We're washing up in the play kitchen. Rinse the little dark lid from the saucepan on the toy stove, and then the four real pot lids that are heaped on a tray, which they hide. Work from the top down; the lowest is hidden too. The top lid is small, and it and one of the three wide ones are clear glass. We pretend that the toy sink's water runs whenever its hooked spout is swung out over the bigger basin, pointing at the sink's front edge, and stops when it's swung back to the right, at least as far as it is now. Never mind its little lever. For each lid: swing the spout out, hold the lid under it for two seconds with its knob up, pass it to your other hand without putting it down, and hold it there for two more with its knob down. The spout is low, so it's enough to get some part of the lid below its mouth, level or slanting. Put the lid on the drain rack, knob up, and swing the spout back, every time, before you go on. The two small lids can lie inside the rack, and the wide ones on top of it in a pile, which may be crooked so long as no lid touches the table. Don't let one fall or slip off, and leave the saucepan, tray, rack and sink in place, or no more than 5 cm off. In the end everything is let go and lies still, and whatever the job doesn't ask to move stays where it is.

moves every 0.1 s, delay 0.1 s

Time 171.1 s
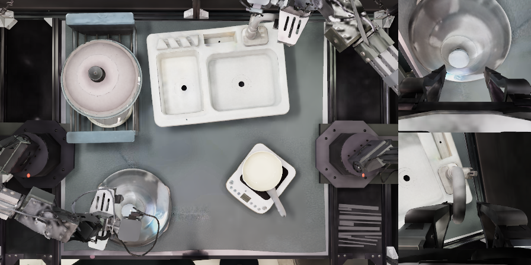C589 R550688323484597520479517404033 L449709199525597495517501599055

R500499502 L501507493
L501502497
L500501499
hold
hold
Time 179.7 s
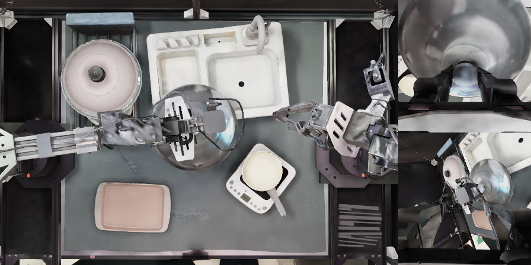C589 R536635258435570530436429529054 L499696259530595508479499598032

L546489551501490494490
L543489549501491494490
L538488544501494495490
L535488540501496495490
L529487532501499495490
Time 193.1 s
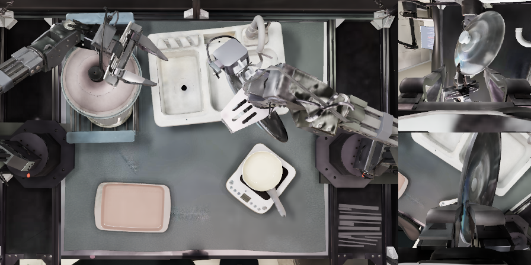C589 R527662263496600499426497433002 L480673288592506461539507592055

R521524498521470483499
R523530499523471485499
R524530500526471488499
R524533500528471491499
R524536501529471493499
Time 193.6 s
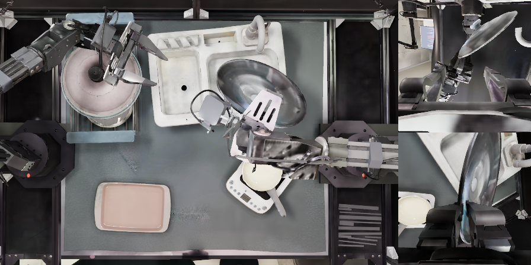C589 R535676262512593535469537412002 L480673288592506461539507592055

R524538502531472495499
R523538504532473498499
R521530504529477500499
R518523504526480502499
R513512505519488502499
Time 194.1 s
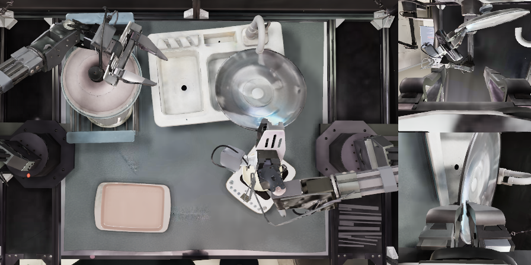C589 R543693261494570572506572431002 L480673288592506461539507592055

R509505505512493502499
R506499506507498502499
R504497506504500502499
R503496505503501502499
R504497504502501502499
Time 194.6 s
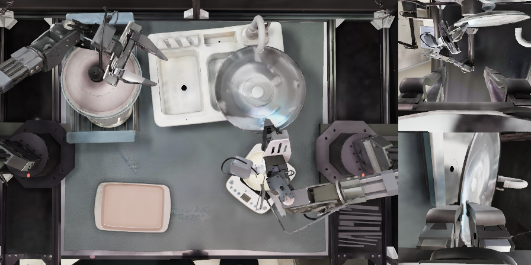C589 R545696261486560578512580441002 L480673288592506461539507592055

R504497504502501502499
R503497503
R501498502
R501499501
hold
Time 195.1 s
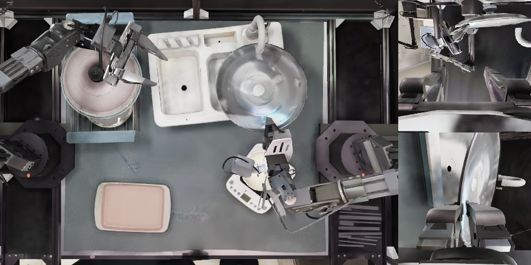C589 R546696262486559579510581442002 L480673288592506461539507592055

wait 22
R500500500499501499499
R499499501498502500499
R495492501492507499499
R491486501486511500499
R486475503478519501499
R482466502473524501499
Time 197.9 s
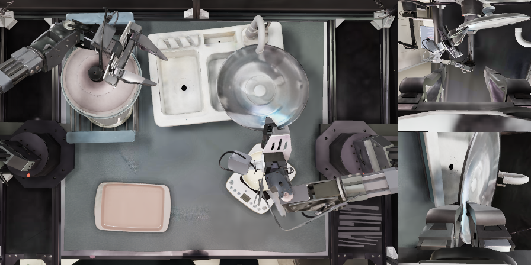C589 R544692262493567574506574433002 L480673288592506461539507592055

R480459502470528504499
R479456501469529506499
R478457500470530509499
R477458500471530511499
R477462499473530514499
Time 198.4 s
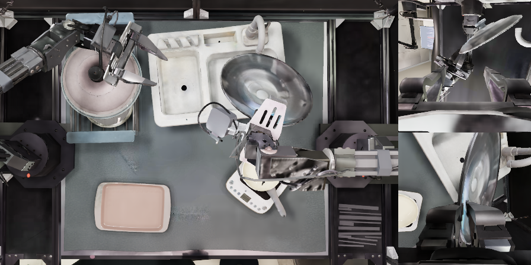C589 R537675262512592538469540414002 L480673288592506461539507592055

R476465499474531517499
R477469499477531519499
R477472500479531521499
R477476500481531523499
R476477500483532525499
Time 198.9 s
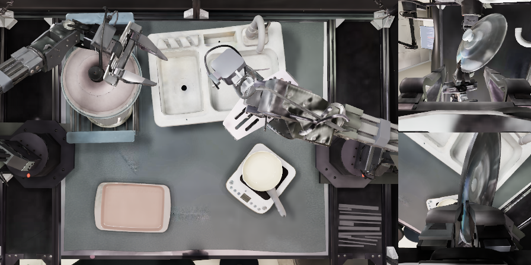C589 R529663263500600501424501435002 L480673288592506461539507592055

R476478500487532527499
R479479500490532527499
R480485499493532527499 L501499499
R481489500495532527499 L503499498
R480491501498532527499 L510499491
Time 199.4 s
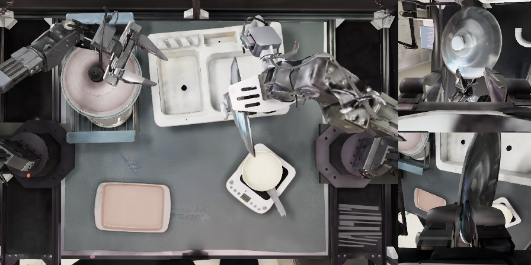C589 R520658264464593496408464484002 L480673288592506461539507592055

R480493500501532527499 L517498484
R481495499503529525499 L524497476
R483494498505526523499 L527496472
R487494499505519517499 L523496476
R489494500505513513499 L518497481
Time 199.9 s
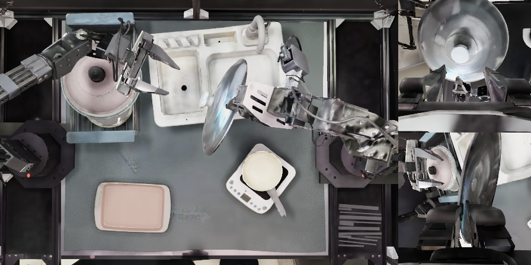C589 R514657266440577522428436526002 L488672281592506461538508592055

R493495501504506507499 L509497489
R495494500503501505499 L505497494
R496493499502499503499 L502497497
R496494498501499503499 L501497497
R496494497500498503499 L501497497
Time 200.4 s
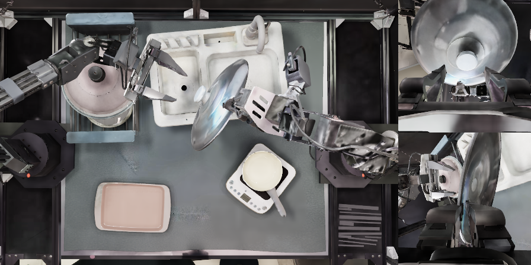C589 R513657267438572532435431530002 L491672279592506461538508592055

R496494497500498503499 L501497497
R497496498 L501497497
R498496499 L501498498
R499497499
hold
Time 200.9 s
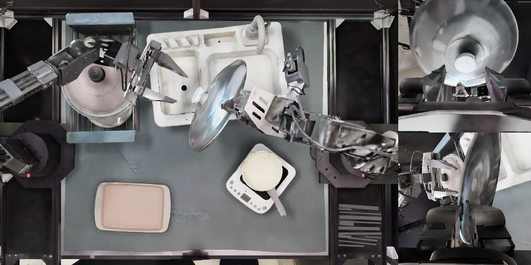C589 R512656266436571531436429529002 L491672278592506461539507592055

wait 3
L503500499
L506501498499501500500
L514502496499502499500
L520504495
L523507493499502500500
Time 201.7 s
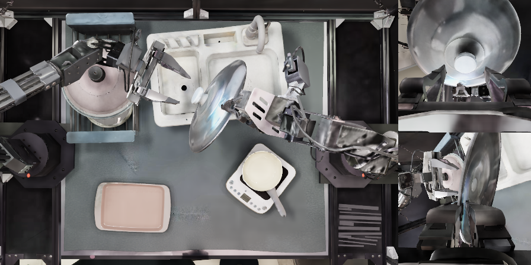C589 R512656266436570530436429529002 L494671277592505460540507592055

L524508493
L520507495
L516507495
L510506498
L506505500
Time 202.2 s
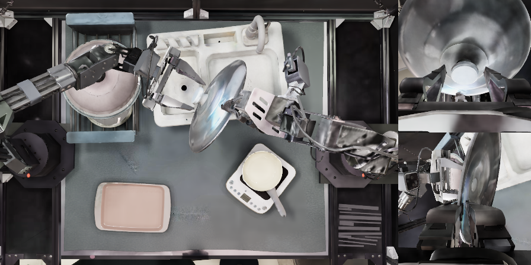C589 R512656266436570530436429529002 L502672273591504459541507591055

L503505501
L503504502
L502505502
L502504501
L502503501499501500460
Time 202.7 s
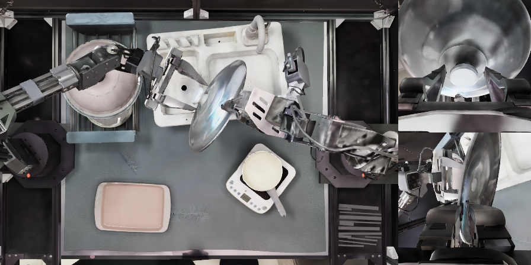C589 R512656266436570530436429529002 L503673273591504459541507591055

L501502501499501500460
L501502500499500500460
L501500501500499500470
L501501501500500500470
L500500501500500500470
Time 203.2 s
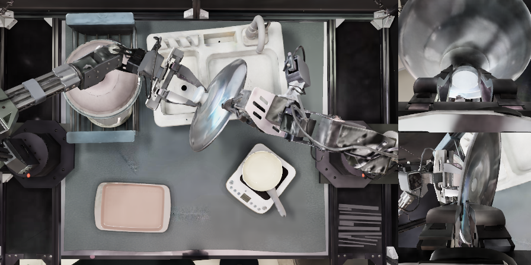C589 R512656266436571531435429529002 L503673273591504458542508590032

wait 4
R499500499500500500540
R499500499499500500540
R500501500499500500540
R502506502500501498523 L500496499
R502506504500501498510 L500496499
R502506503 L499496499
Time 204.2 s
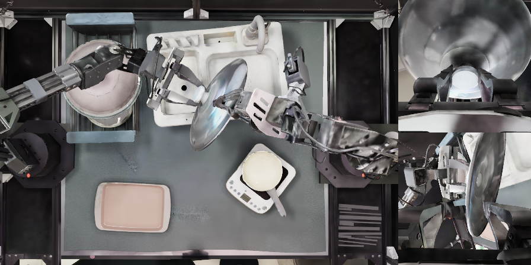C589 R511654265434569530437428529053 L504675273591505458541508591032

R502506502 L500497499
R502506502 L500497500
R501505502 L500496499
R501504502 L500497501
R501504501 L500498500
R501501500 L500498500
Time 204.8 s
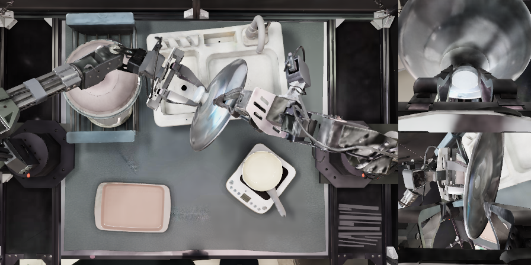C589 R512655266435570530437428529054 L503674273591504458542508591032

R501499499 L500498499
R507491496
R512483494
R516474492 L498498501500501501490
R516466489 L496498502500502503490
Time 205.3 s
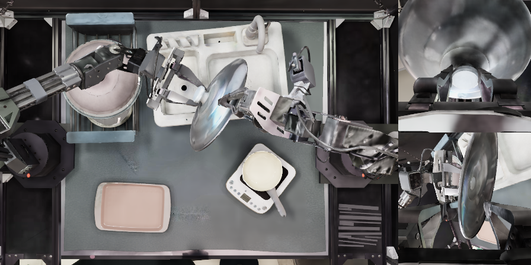C589 R515654265437572530435430530054 L504674273591504458542508591032

R513474494501497500500 L490500505499506510490
R511483501502496498500 L483499509500509516490
R512499518502492493500 L475499514502510525490
R515508533503489489500 L470499516504510530490
R519516547503486485500 L467500514507505534490
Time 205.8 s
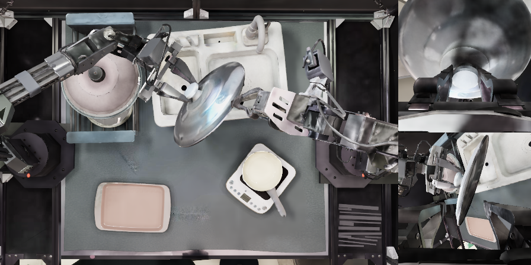C589 R521650267440575527427435521054 L498674276582523448548522585032

R521522552504483482500 L466501513510501535490
R522524554504482480500 L467500511513494534490
R522524554504482479500 L467501510514490533490
R522525554504481479500 L469502507516484529490
R522524554504481480500 L470503505518481526490
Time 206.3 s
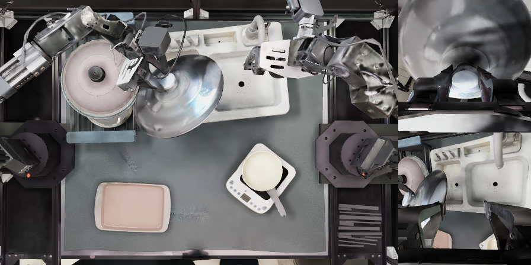C589 R531663290461590520408462492054 L483674281560567457526534590032

R518521548504484483500 L470505505518478522490
R516519542504487486500 L467509504517476520490
R508518528503492491500 L460513509515476516490
R503519518502496495500 L454515513513478514490
R497522511 L445518518509478513490
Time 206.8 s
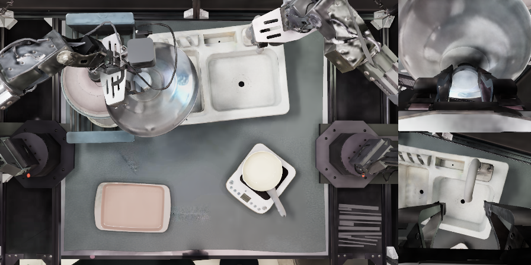C589 R539676308480597517405486470054 L467674282545589492484516597032

R496527506 L439520522506478512490
R497526503 L436521525505478512490
R497522502 L435522525504478513490
R498513502 L446522521503482511490
R498507501 L456522517502486510490
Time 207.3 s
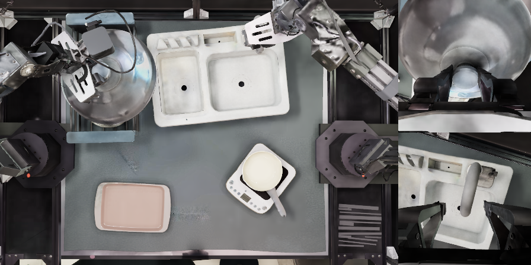C589 R537687310481597518406487469054 L442679289530595511452505588032

L472526512501492507490
L484530508501495505490
R500497500 L493533505501498503490
R500497500 L496534504
R500496500 L497529504
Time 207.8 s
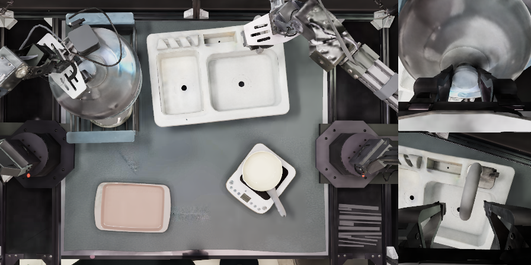C589 R537689310481597518406487469054 L433687292523596515443501582032

R500497500 L497524505
R500496500 L497519504500500503490
R500497500 L497516504499500504490
R500497500 L497514504499500504490
R500497500 L497513504499500504490
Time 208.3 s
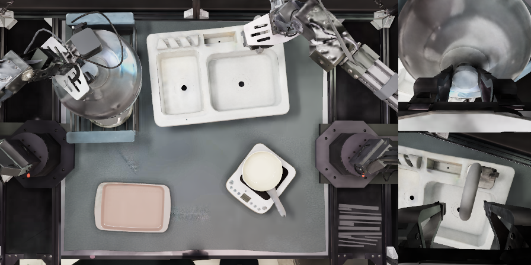C589 R537689310481597518406487469054 L433692292524596516443501582032

R499498499 L497512504499500503490
L498512504500500503490
L498509503
L499505501
L500503500
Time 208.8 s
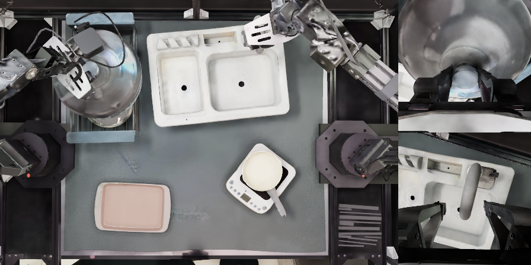C589 R537688310481596518406487469054 L432694293521596516443499582032

hold
hold
hold
hold
R501500500500500500477 L500500500500500500525
R500500500500500500477 L500501500500500500525
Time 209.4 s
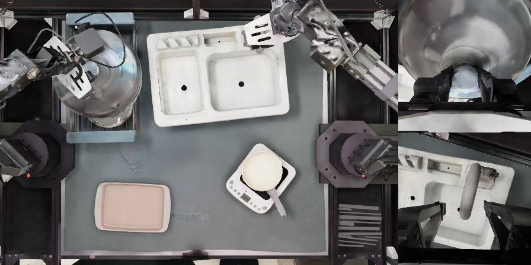C589 R537688310481596518406487469050 L432695293521596516443499582033

R500500500500500500487 L500502499500500500521
L500503499499500500505
L500503499
L499502499
L499500499
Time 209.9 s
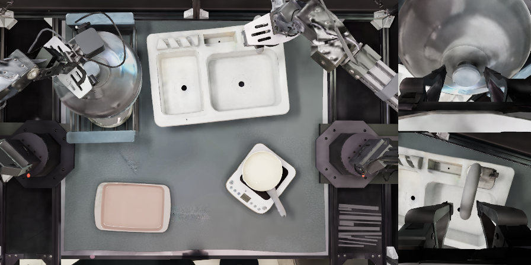C589 R537688310481596518406487469032 L432695293521596516442499582055

R501500500500498500500 L498497499
R504500501501494499500 L498486498
R507500502502490498500 L499474497
R511500504504485497500 L502465487
R513500505505481496500 L504463477
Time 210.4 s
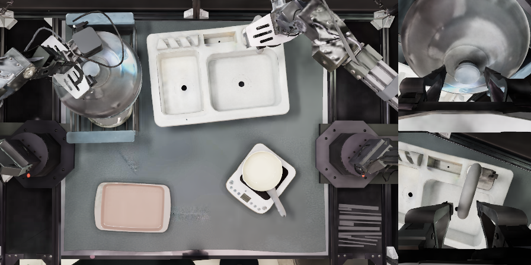C589 R539688310480596518409489461032 L431691292520597514442500582055

R515500508505478495500 L510469459
R515500510505477494500 L512475448
R517500512505478494500 L514481442
R516500513505478494500 L513486441
R515501515505478494500 L509491452
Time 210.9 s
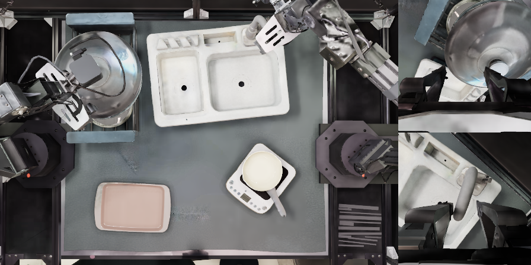C589 R543688313481596519427499431032 L436680272522597515441501581055

R514501516505478494500 L505495464
R512500516505478494500 L502497481
R509500517505478494500 L500499492
R506501519504478494500
R504500520504478494500
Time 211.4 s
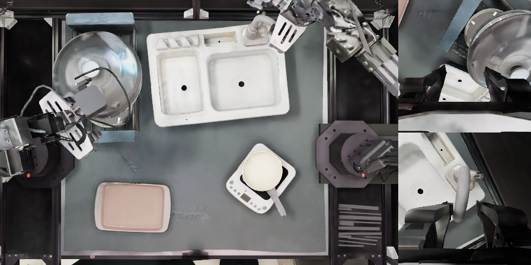C589 R549688318482596520457511410032 L439678260521597514443501582055

R502500518504482495500
R501500516503485496500
R500501512502491498500
R499501509501495499500
R499500506
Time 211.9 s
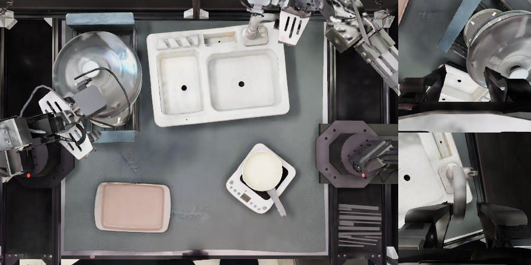C589 R550688323483596520480517403032 L438678260521597515443500582055

R498501505
R498501505500500500523
R499501505500500500523
R499500503500499500513
hold
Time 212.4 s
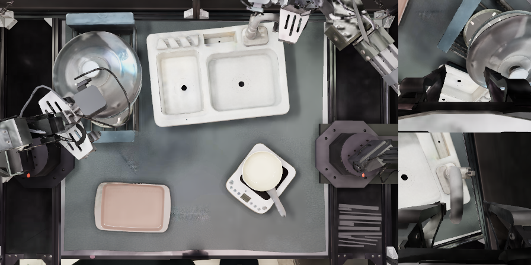C589 R550688325484596521481518403054 L438678260521597515443500582055

hold
hold
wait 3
R499497499
R500492499
R501480497
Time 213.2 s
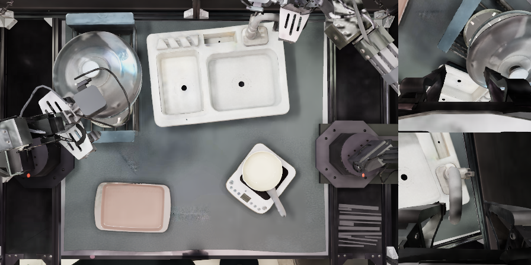C589 R550688325484596521482518403054 L438678260521597515443500582055

R503470496
R505462486
R507458477
R508461462
R508468449
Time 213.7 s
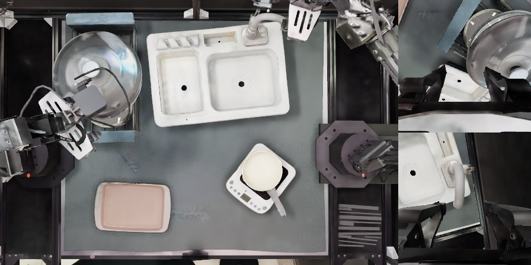C589 R552676320484597520482517403054 L438678260521597515443500582055

R509480444
R510489445
R509496460
R507499472
R504503486
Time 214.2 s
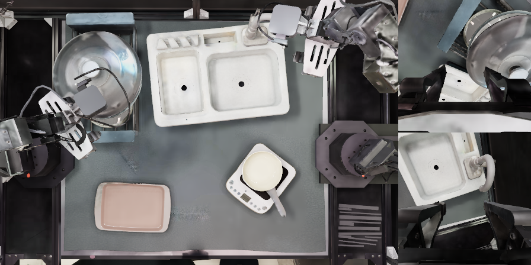C589 R555666301482596521482518403054 L438678260521597515443500582055

R503504492
R502505496
R501505496
R501505496
R502504496
R501504497
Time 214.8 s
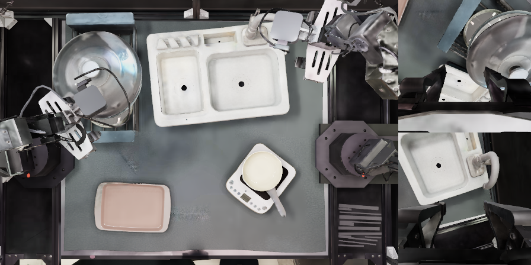C589 R556667299483596521482518403054 L438678260521597515443500582055

R500502498
hold
hold
hold
hold
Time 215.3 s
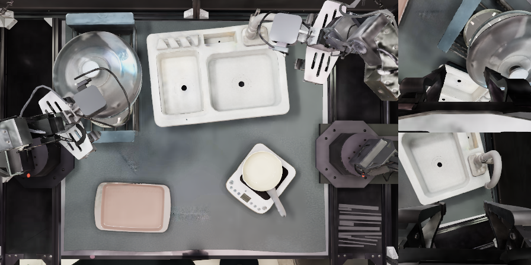C589 R556667298483596521482518403054 L438678260521597515443500582055

hold
hold
hold
hold
hold
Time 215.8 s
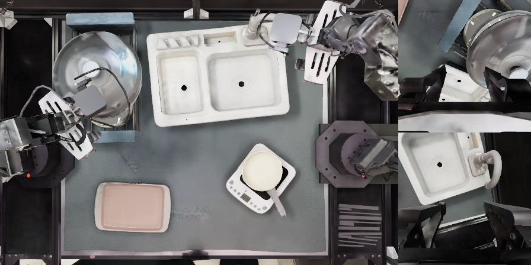C589 R556667298483596521482518403054 L438678260521597515443500582055

hold
hold
hold
hold
hold
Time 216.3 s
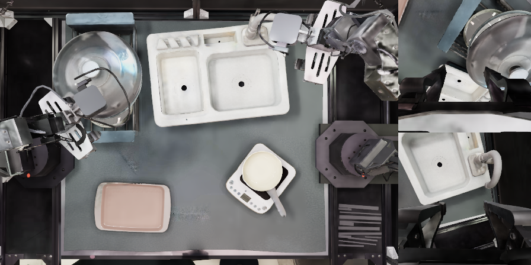C589 R556667298483596521482518403054 L438678260521597515443500582055

done
